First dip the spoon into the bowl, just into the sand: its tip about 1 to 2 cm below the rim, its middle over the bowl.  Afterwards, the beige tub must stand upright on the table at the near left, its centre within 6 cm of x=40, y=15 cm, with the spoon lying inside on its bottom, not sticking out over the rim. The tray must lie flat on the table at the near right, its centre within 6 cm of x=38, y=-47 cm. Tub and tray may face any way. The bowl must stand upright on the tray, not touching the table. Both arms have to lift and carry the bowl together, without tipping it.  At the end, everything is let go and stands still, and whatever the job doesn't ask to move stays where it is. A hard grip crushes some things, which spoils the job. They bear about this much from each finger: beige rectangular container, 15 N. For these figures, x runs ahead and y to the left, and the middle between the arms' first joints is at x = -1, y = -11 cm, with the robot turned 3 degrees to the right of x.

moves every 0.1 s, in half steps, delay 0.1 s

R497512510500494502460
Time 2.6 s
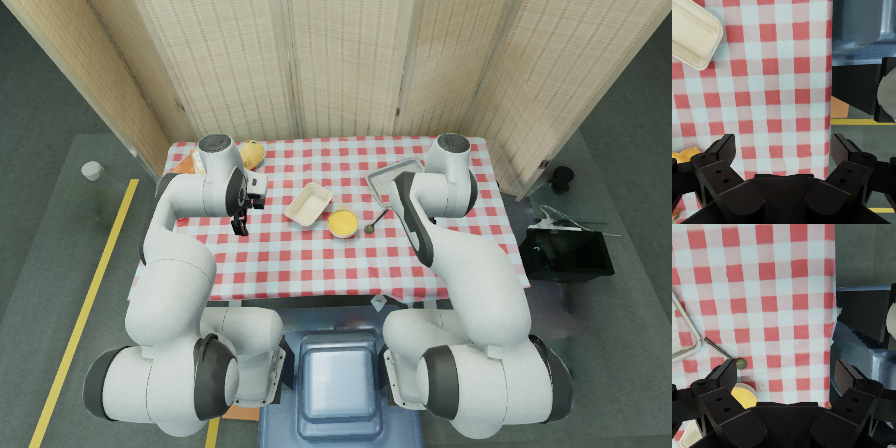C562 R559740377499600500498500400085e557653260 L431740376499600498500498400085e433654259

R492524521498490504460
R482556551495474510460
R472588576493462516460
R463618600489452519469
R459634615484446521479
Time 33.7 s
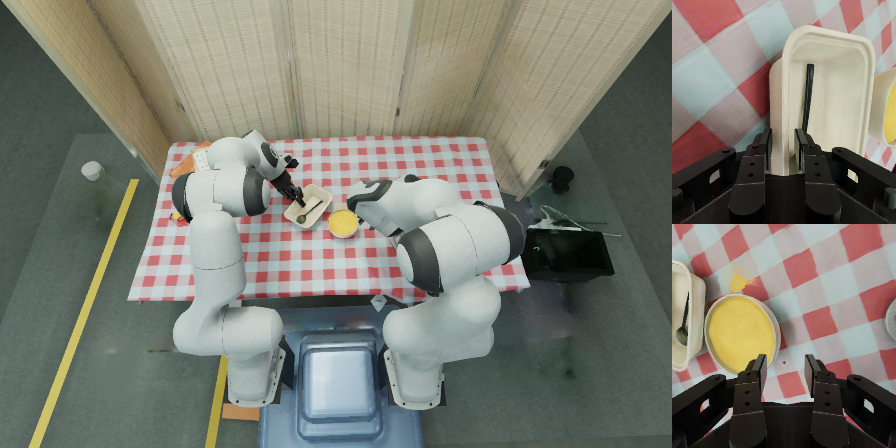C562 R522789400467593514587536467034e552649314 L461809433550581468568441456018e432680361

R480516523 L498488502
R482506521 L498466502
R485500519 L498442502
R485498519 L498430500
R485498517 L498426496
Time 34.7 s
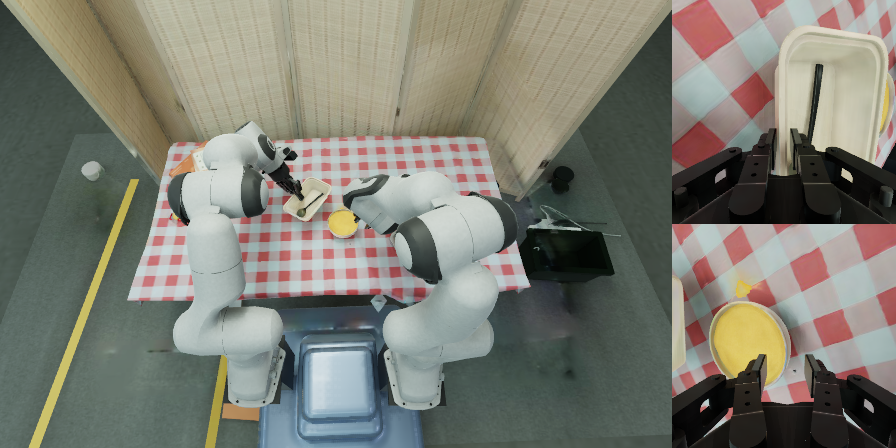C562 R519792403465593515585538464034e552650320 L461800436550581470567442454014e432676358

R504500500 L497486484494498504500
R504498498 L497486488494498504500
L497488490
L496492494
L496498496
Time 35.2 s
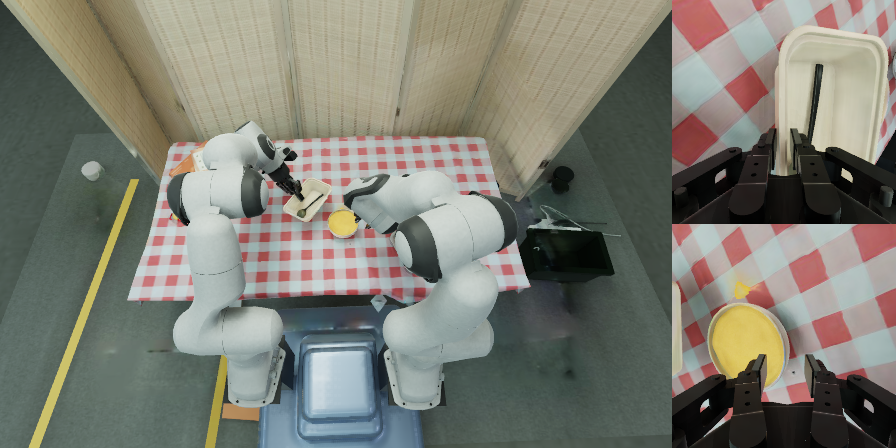C562 R519792404465593515585538464034e552651321 L461798434550581468568441457014e432676358

L496502498
hold
hold
hold
hold
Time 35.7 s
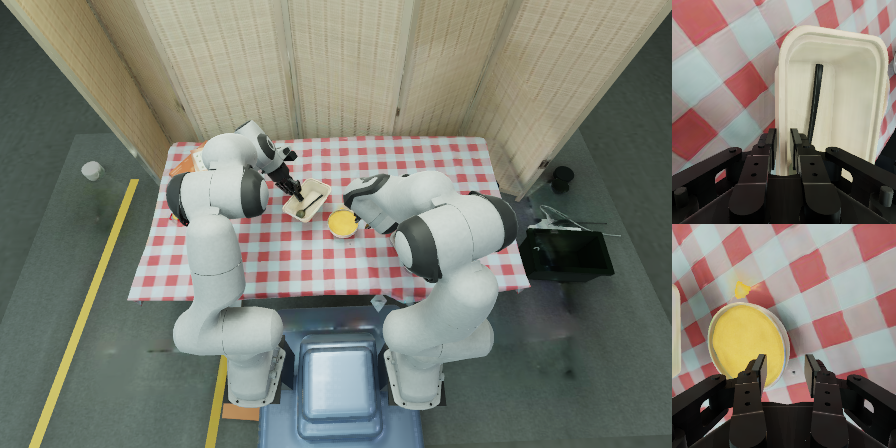C562 R519792404465593515585538464034e552651321 L461798433549581468569441457014e432675357

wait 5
L488502493502502500500
L477502484502506500500
L445502458504510502500
L419500432506516502500
L395494408508520503500
L381490395510522505500
L378486389512524505500
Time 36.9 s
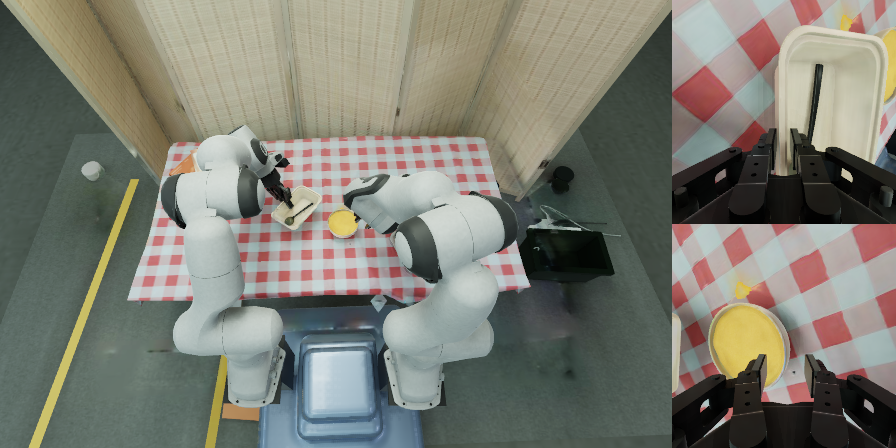C562 R519792404465593515585538464034e552651320 L449800425544583464567444452014e430672354

L380486389514524505500
L390490394514524505500
L399496400514522503500
L422506418512520503500
L439514433510516501500
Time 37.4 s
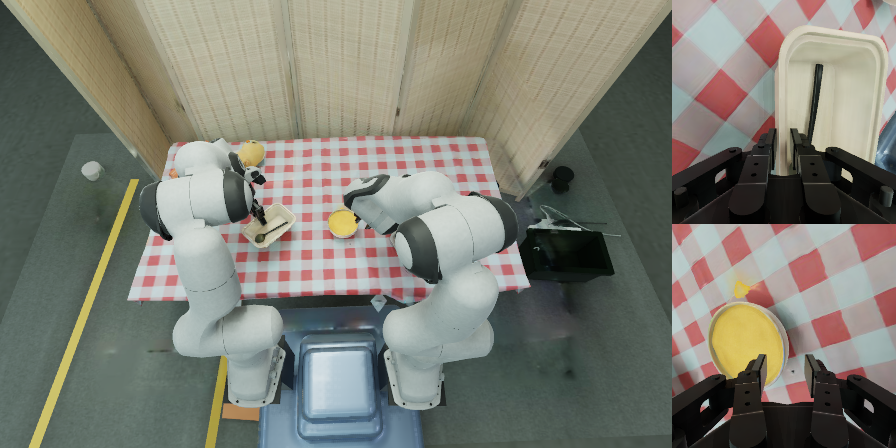C562 R519792403465593515585538464034e552650320 L426799407535586463563449441014e426664345

L463526455508512501500
L480534472508510501500
L491540487506506498500
L496542496506506498500
L498540500504504498500
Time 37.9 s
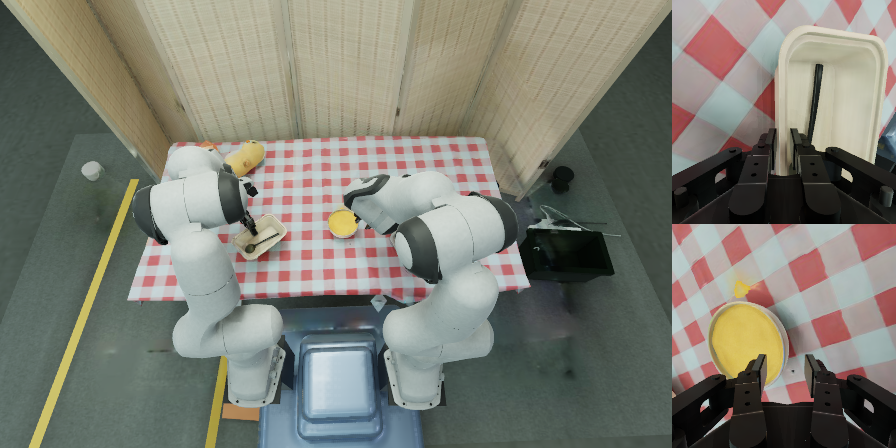C562 R519792403465593515585538464034e552650320 L420803400532587463560451437014e424662343

L500538502504504498500
L502530504
L502520506504502496500
L504514506504502496500
L503510508504502496500
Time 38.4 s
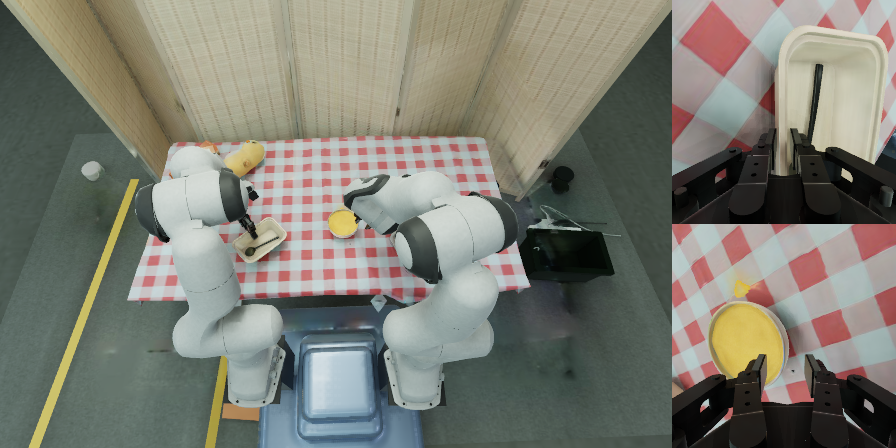C562 R519792403465593515585538464034e552650320 L419807399532587462560451437014e424664345

L503510508504502496500
L503510508504502496500
L503510508
L504508506
L504504504
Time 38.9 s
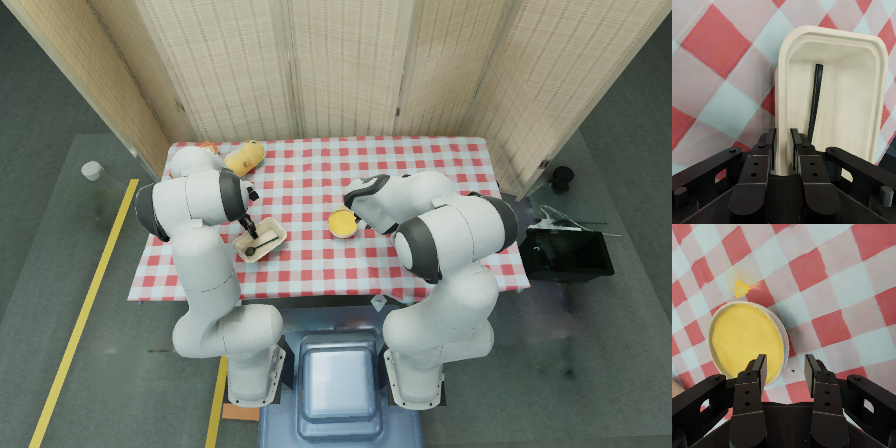C562 R519792403465593515585538464034e552650320 L420808399531588463559452435014e424664346

L502502504
L502500504
hold
hold
hold
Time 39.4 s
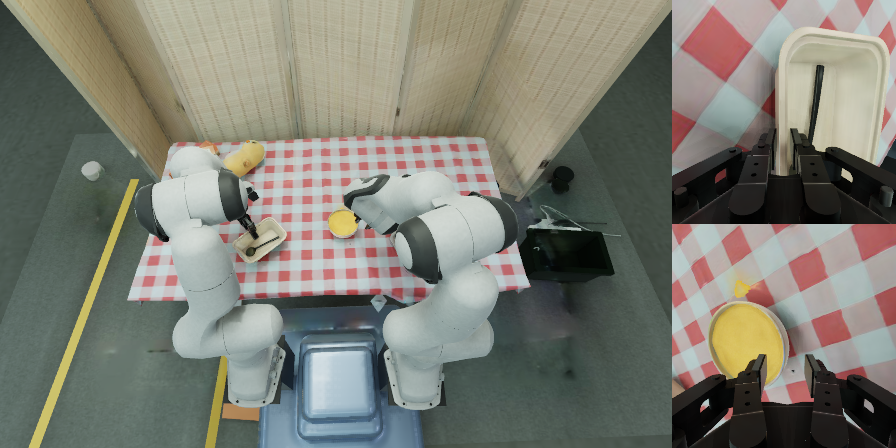C562 R519792403465593515585538464034e552650320 L420809399533587464559451435014e424665346

L500500502500500500528
L500500502500500500528
L500500500500500500526
L500500500500500500517
L500500500500500500509
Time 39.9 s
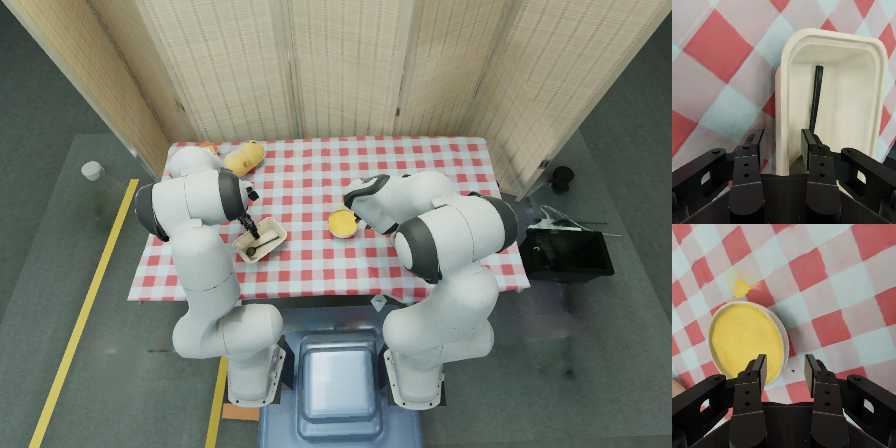C562 R519792403465593515585538464034e552650320 L420809400533587464559451435037e424665346

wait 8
L500498500
L498494502
L496488504
L487466511
L479444518
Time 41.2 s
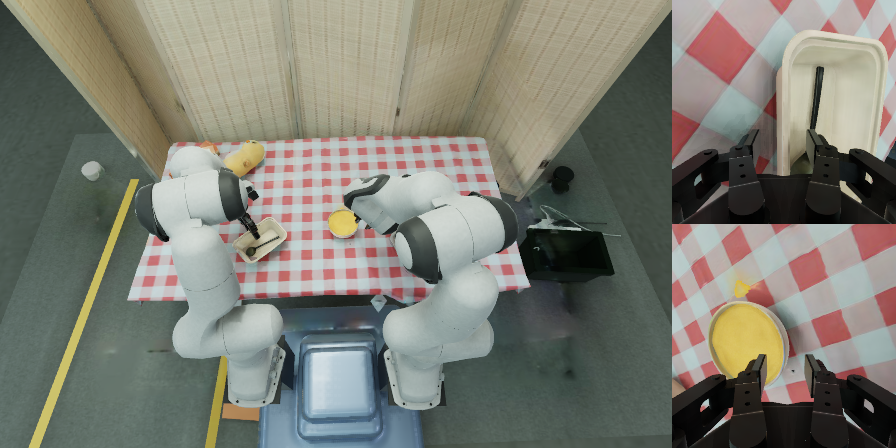C562 R519792403465593515585538464034e552650320 L420808401533588465559452435042e424664345

L476422522
L474408524
L491408517
L505414510
L536428505496498506492
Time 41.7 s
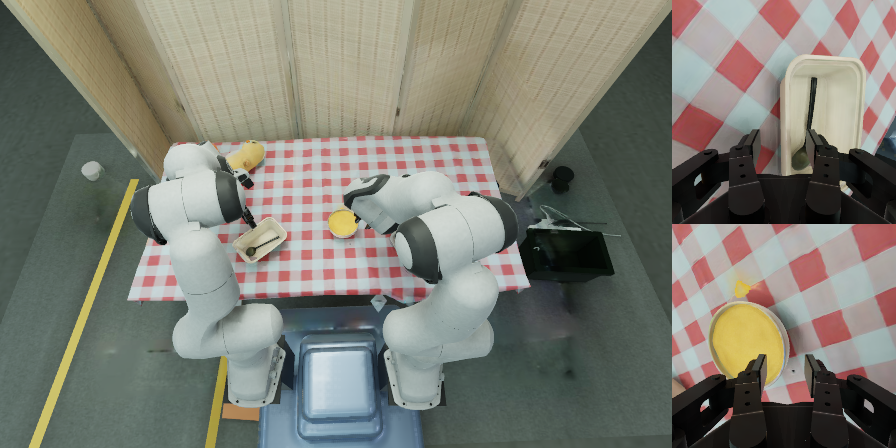C562 R519792403465593515585538464034e552650320 L418798407535587466558452434042e424662343

L562438503495494508492
L600450505495486510494
L628458505497478510500
L652466507499470510500
L662472506501466512500
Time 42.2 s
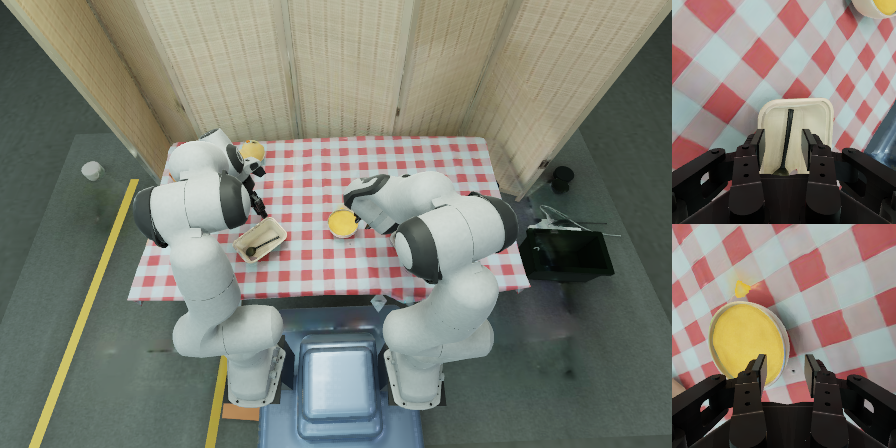C562 R519792403465593515585538464034e552650320 L432789412535588468562453438034e428659339

L664478504503462514500
L664478504503460514500
L658480502503460512500
L650482503503460512500
L628492499503466510500
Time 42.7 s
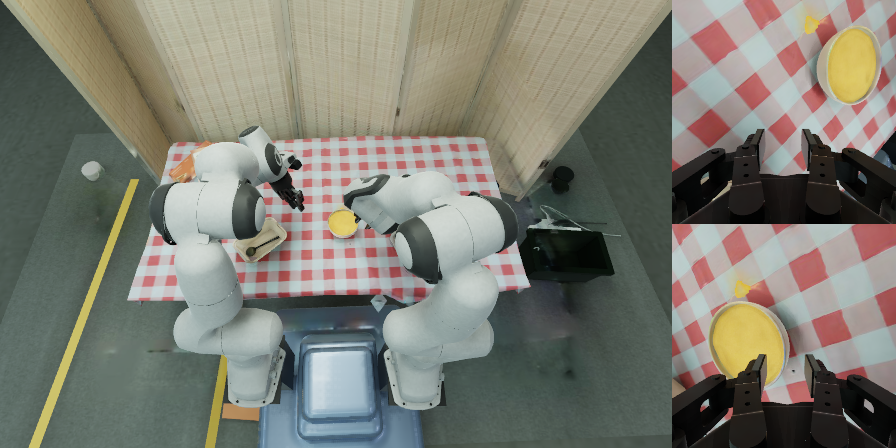C562 R519792403465593515585538464034e552650320 L464787417536591478576458451034e436657336

L611502496503470510500
L581518490501476508500
L559532488502480506500
L533538486500486506500
L517540487500490504500
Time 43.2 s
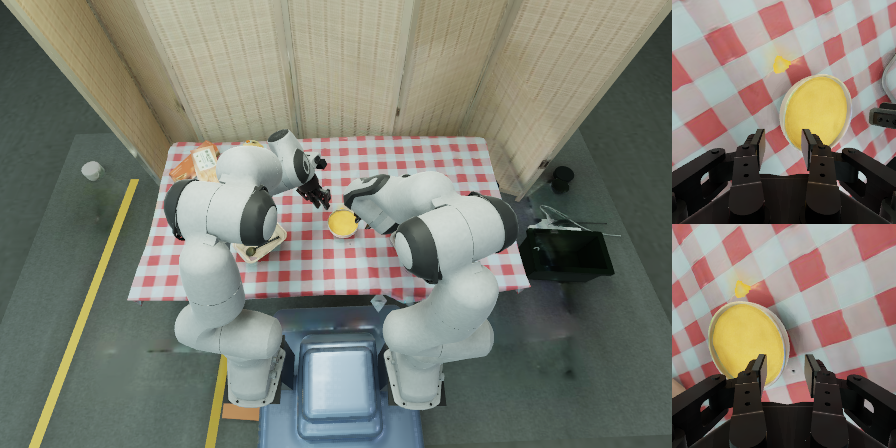C562 R519792403465593515585538464034e552650320 L484788418536592485584461461034e442658336

L505528488498492504500
L501514490500494504500
L501504490
L501498492
L501498490
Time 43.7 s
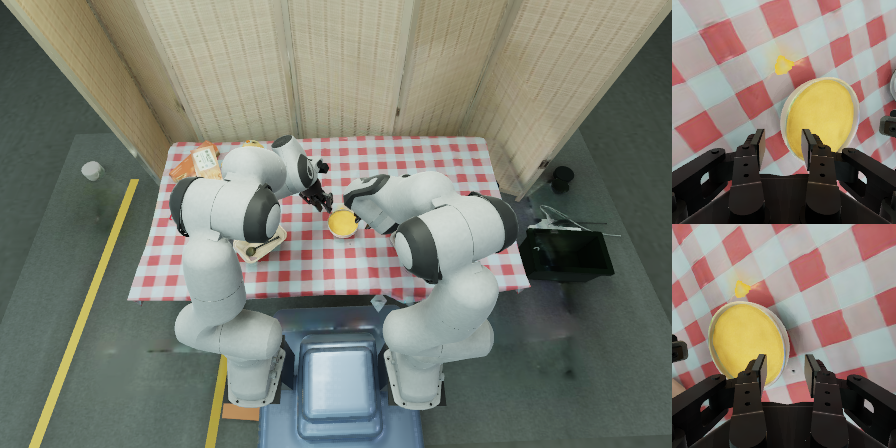C562 R519792403465593515585538464034e552650320 L485792418535592485585462463034e443659338

L503498490
L501498488
L501498490
L497496492
L494494494
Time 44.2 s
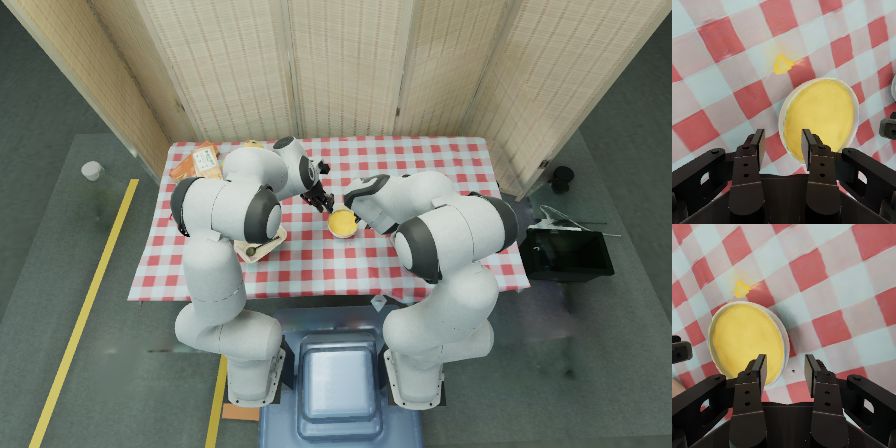C562 R519792403465593515585538464034e552650320 L486793417535593486586463464034e443659338

L494494498
L494494500
L496498500
hold
L498502500
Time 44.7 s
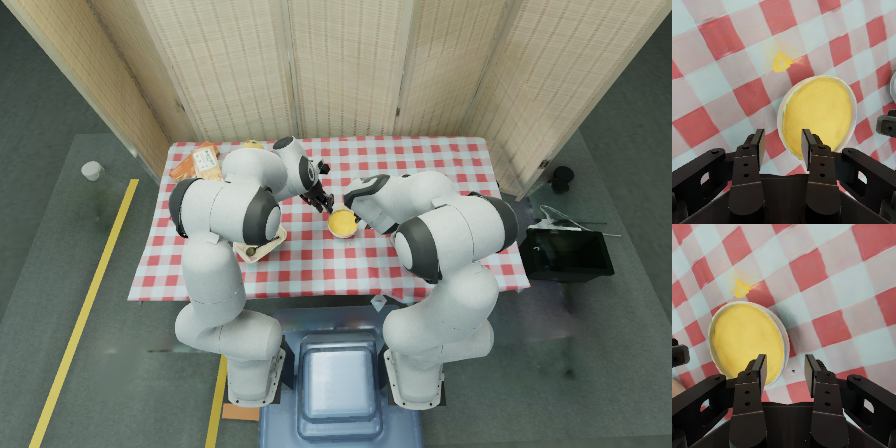C562 R519792403465593515585538464034e552650320 L486792417534593486586463464034e443658337

L498504500
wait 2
R498504502 L502506502
R498508502 L502510500
R494518504 L506520498
R490528505 L510530497
R487540507 L516540497
R485548511 L520548497
R487554513 L522550498
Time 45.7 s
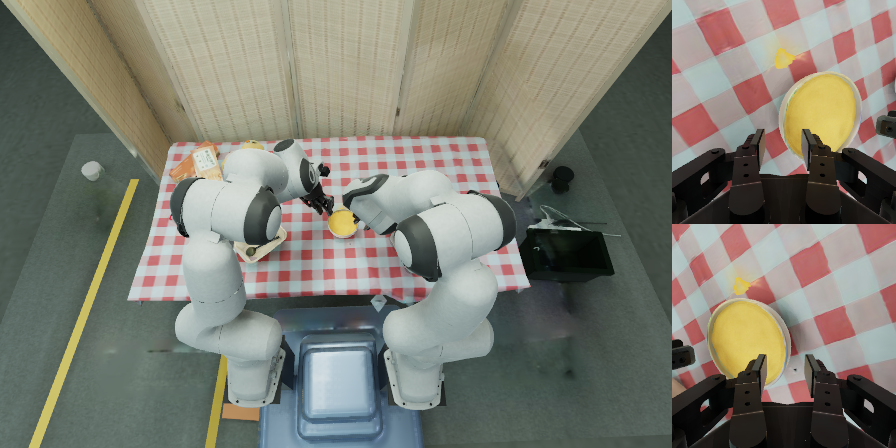C562 R518794403464592514585538463034e552651322 L486794416533593486586464464034e444659338

R487554515 L524550500
R489544515504496496500 L522540502
R493534514504496496500 L520530503
R495522512504498496500 L518518505
R499516510504498496500 L518510507500500494500
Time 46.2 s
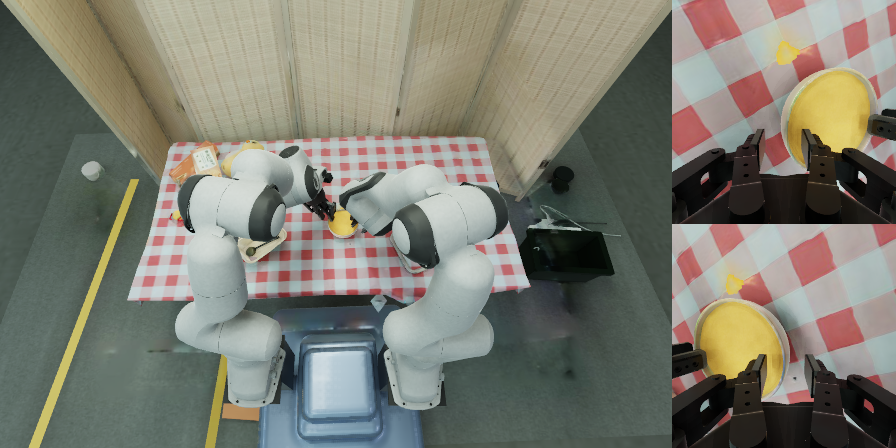C562 R516800403464593513585538463034e551654329 L487801414532594485586465464034e445661341

R499510508506498498500 L515506509500500494500
R499510508506498498500 L515506509500500494500
R499510508504498496500 L515506509500500494500
R502510506 L513508509
R502510506502498498466 L509508509500500496466
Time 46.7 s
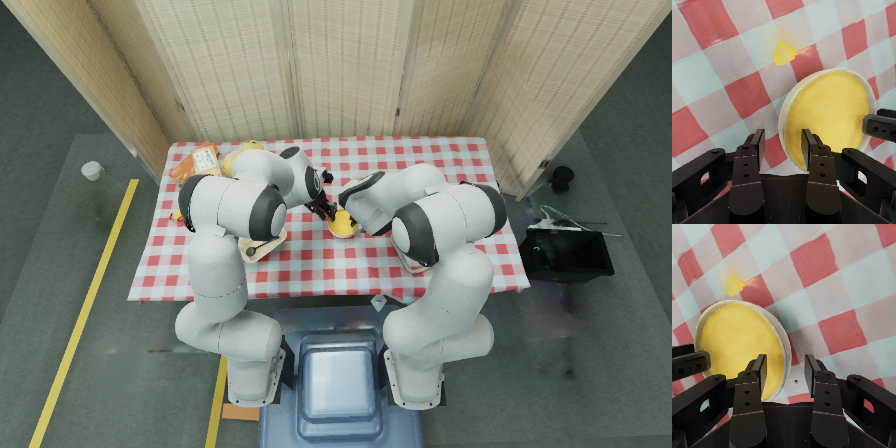C562 R516801404465593514585538463034e551655330 L489801414533593485586464464034e446662342

R502508504502498498466 L505506508500500496466
R502506502502498500469 L501504508500500498469
R504502502500500500478 L500500506500500498478
R502500502500500500488 L498498502500500500486
R502498502500502500493 L498498496500502500492
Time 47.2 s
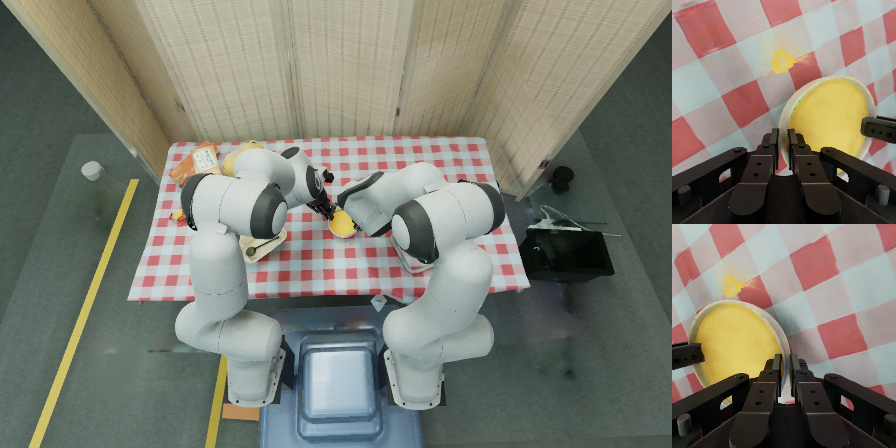C562 R516802405466593515586537465007e551656332 L490802416535593486586463465008e446663343

R502498500500502500493 L498498496500502500492
R502498500500502500493 L498498496500502500492
L498498496
L498498496
L498498496
L498498496
L498498496
L498498496
L498498496
L498498496
L498498496
R502490500 L498490496
R502482500 L498484496
R502462500 L500464496
R504442500 L500444496
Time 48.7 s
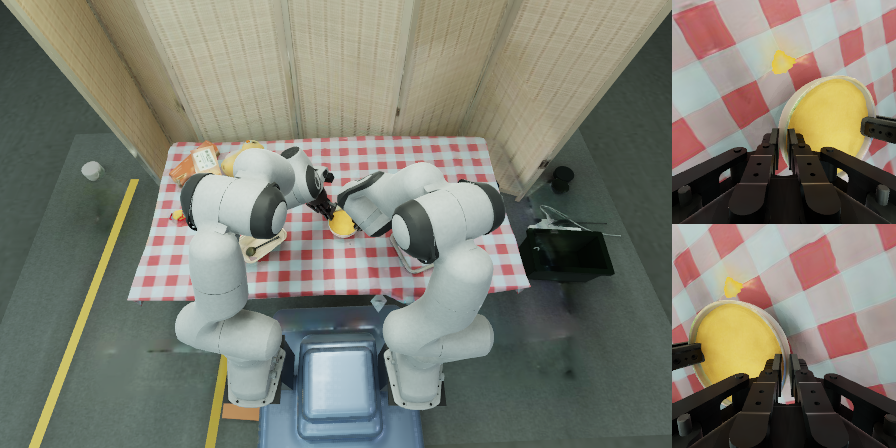C562 R516802405466593515586537464007e551655331 L490802416535593486585463464008e446663343

R518430495 L515430491
R533424490 L529426482
R562434481 L558436472494498502492
R588448472 L585450464494496504492
R617464465 L614468456492496503492
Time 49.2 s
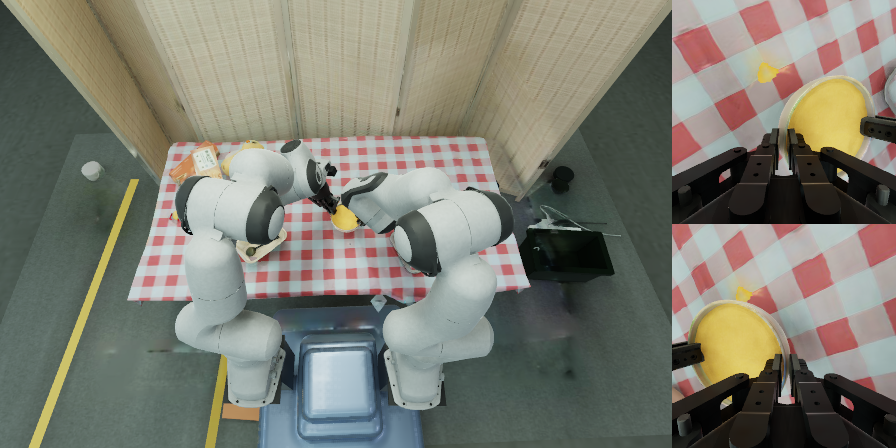C562 R520794405466593516585538464007e552652323 L494793417535593488585463462008e446660339

R635476462 L632480454492496503492
R645484463 L642488454494496504492
R647486467 L643492458494496504492
R647488469502494500493 L643498460494498504492
R645488471502494500493 L641500462494498504492
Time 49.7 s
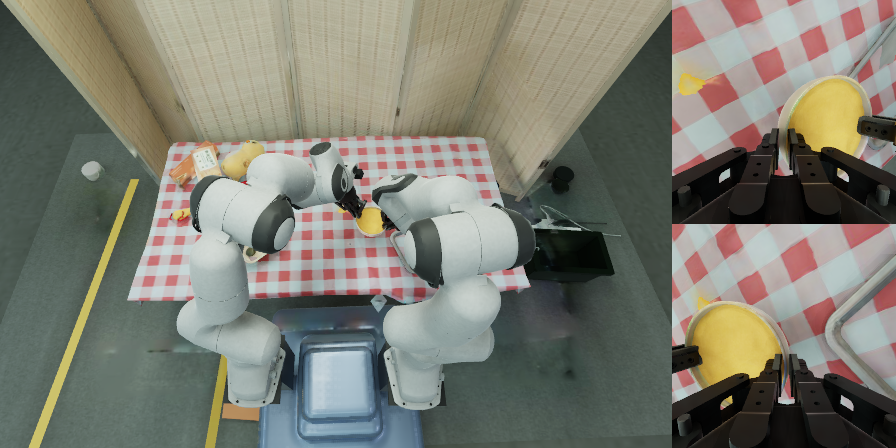C562 R543791399466593515584538462007e556649315 L517790411535593487585462463009e452660337

R644488473502494500493 L641500464496498504492
R644488473502494498493 L641500464496498504492
R644488473502494498493 L641502466
R644488475502494498493 L641502466
R640490476502494498493 L635504468496498504491
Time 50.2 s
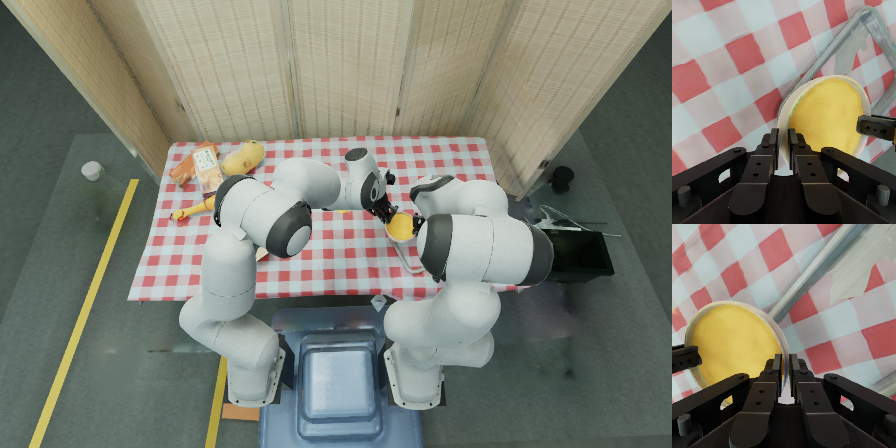C562 R569791393465593514584538462007e562648312 L543790405535593487585462462009e461665338

R636492482504494498493 L630506474496496504491
R615498490504494500493 L610512480496496504491
R597506495502494500493 L591520485496494504491
R568520503502492500493 L563534491496494504491
R545530509500492500493 L540544495496494506491
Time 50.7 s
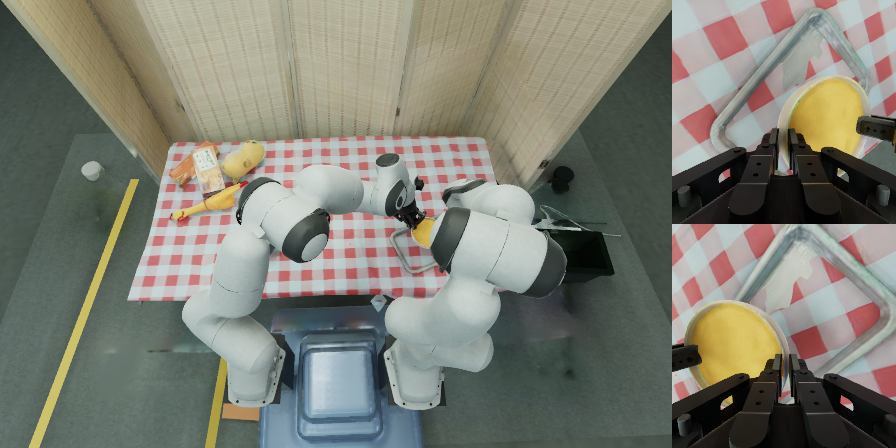C562 R590792388466593516584537461007e567648312 L565790400536592486584462461009e470670340

R527536514500492500493 L522550500496494506491
R517540515502492500493 L512552503498494506491
R513534517502492500493 L508548505500494504491
R511530517504494500493 L506542504500494504491
R511522519504494498493 L506534504502496504491
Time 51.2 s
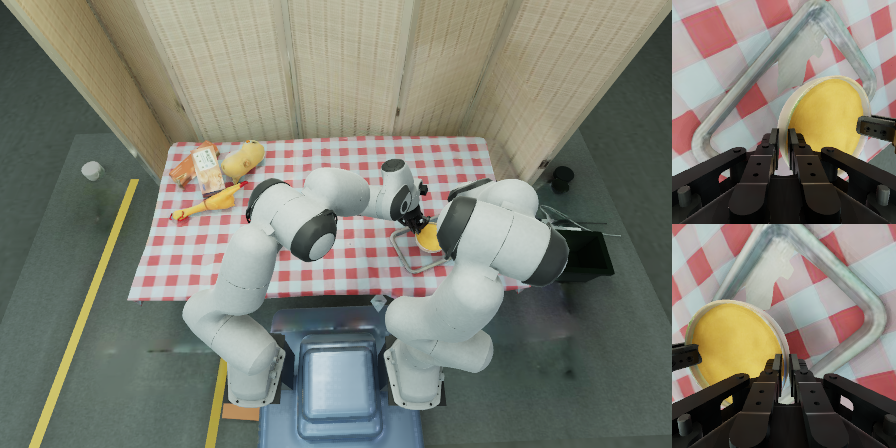C562 R593798387465593514584537462007e571651318 L568797398535592484584461463009e474675342

R509516519504494498493 L504530506
R509512519504494498493 L504524506
R509508519504494498493 L504520506
R509504517504496498493 L504518506
R509502517504496498493 L504514504
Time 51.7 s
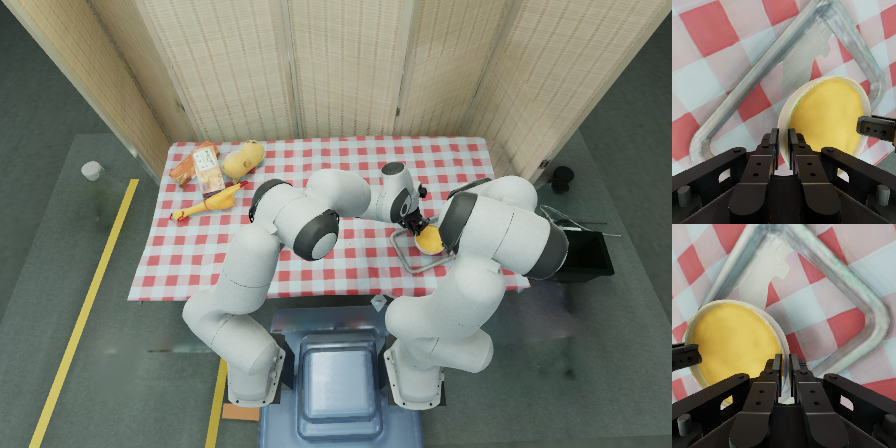C562 R594801387465593514585538462007e572652321 L568800399535592484585462463009e475677343

R509500517504496498493 L504512504
R507498517504496498493 L504512504
R507498517504496498493 L504510504
R507498515504496498493 L502510504
R503498512 L500510500
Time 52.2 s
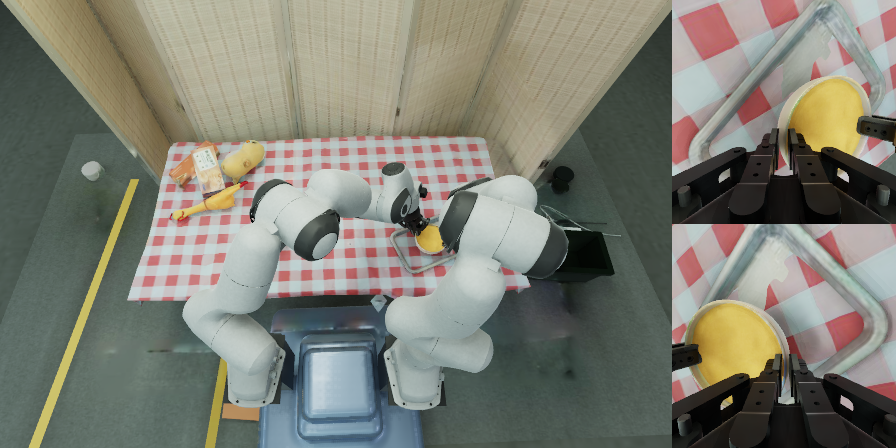C562 R594802388465593514585537463007e572652322 L569801399535592485585462463009e475677344

R501498508 L498510498
R502496506 L496508496
R500496504 L496506496
R500496502 L496506496
R500496502 L498506496
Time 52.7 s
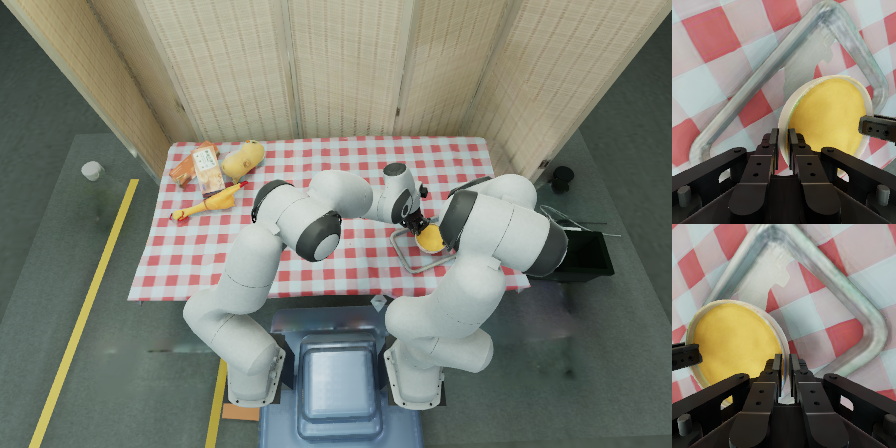C562 R595802389466593515586537465007e573653323 L569801400534593486586463464009e476678343

R500496502 L498506496
R500496502 L498506496
R500496502 L498506496
R500496502 L498504496
R500496502 L498504496
R500496502 L498504496
R500496502 L498504496
R500496502500500502525 L498504496498500500524
R500496502500500502525 L498504496498500500524
R500496502500500502524 L498504496498500500523
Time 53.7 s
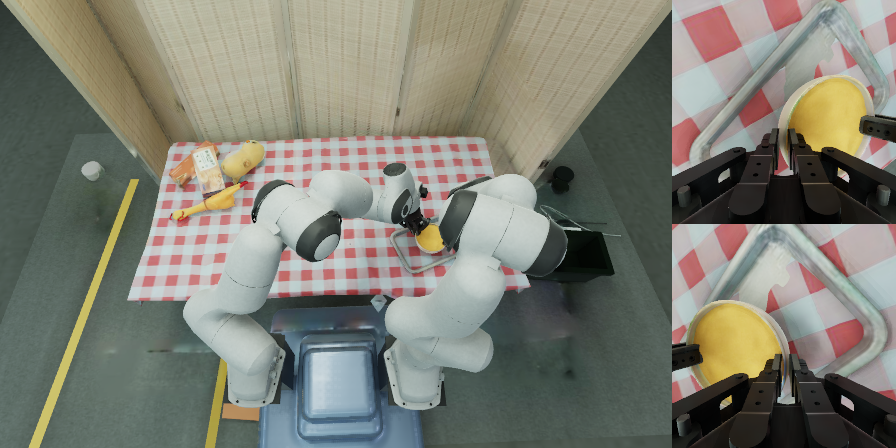C562 R595801390466593515586537465012e573653323 L568802399534593486586463464013e476678343

R491502487498500502515 L504492504500498498515
R484508477496500504506 L505478512502498496507
R482506473494498504500 L505472514
R494482471 L497450516
R508456475 L487430519
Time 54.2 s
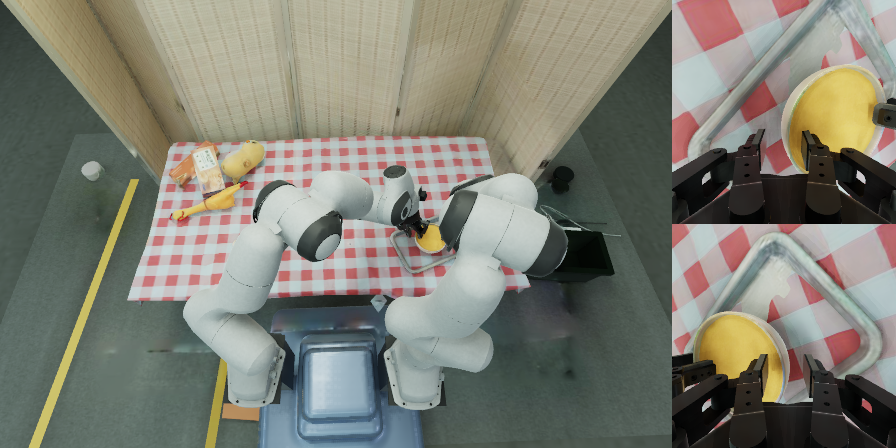C562 R596801391466593516586538465032e573652322 L568804398533593484586464464032e476678344

R522424474 L474406522
R530398474 L462388521
R534382474 L452376519
R536374473 L447372514
R530392472 L451390506
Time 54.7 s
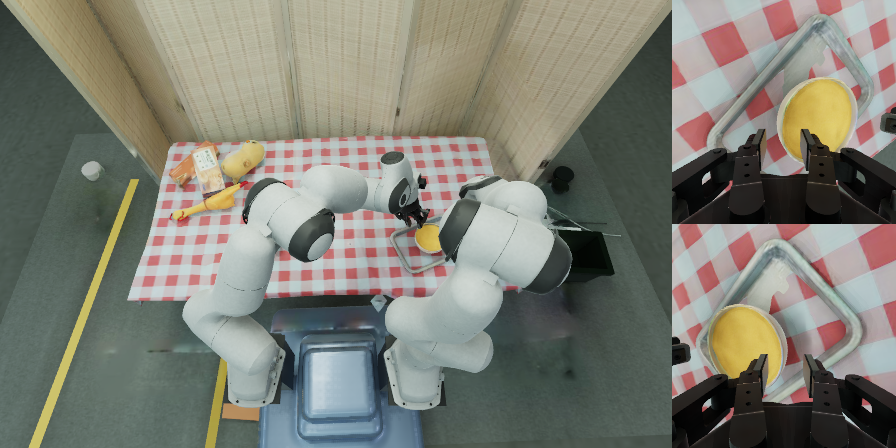C562 R600789388465592515586538466032e570649314 L565790402534593485585463464032e472672341

R524412474 L456412501
R514446479 L468444496
R507472482 L477470492
R503488486 L484486493
R501496486494502498500 L486492493
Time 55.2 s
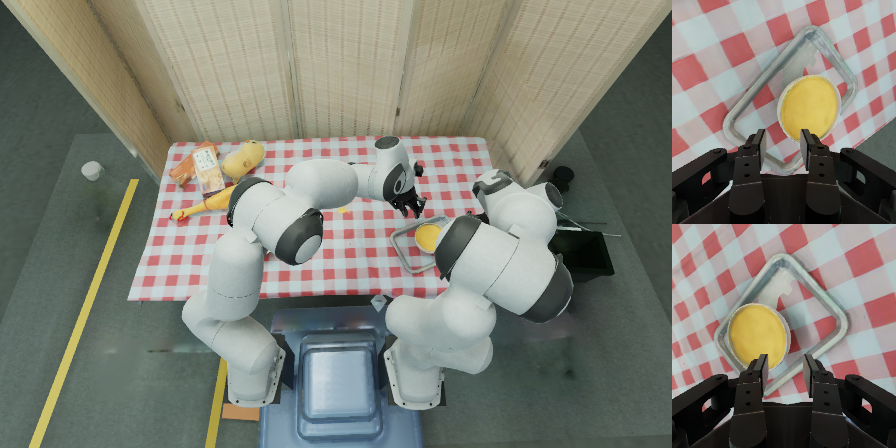C562 R604776387464592517586539466032e566647303 L561777404534593485585463464032e466666336

R503496486494502498500 L488490495
R503496488 L490488497
R501494492 L492486499
R498494496 L494488500
R496496498 L496492498
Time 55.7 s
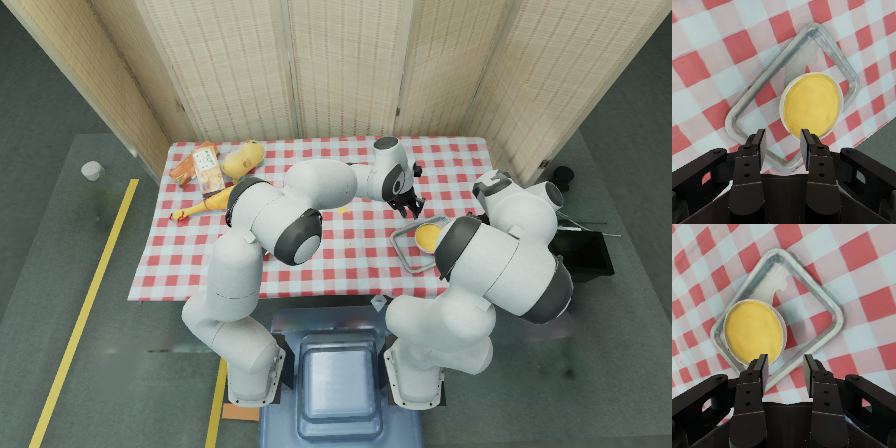C562 R605776385465593515586538464032e566647303 L559777404534593485586463464032e466665336

R496498498 L498496498
R496502498
R496504498 L504502498
R498504498 L504502498
L504502500
